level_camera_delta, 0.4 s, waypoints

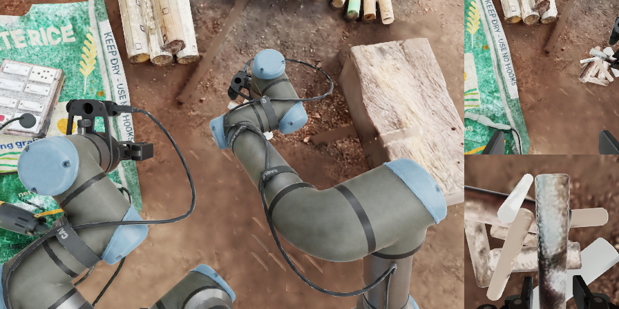R 53 1156 547, -5 100 3, 45 -1 90, 41. L -239 788 315, 6 88 46, 100 -3 -6, 87. Camera 1212, -2 94 35, 100 2 0

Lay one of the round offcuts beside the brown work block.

R500503499500500500459
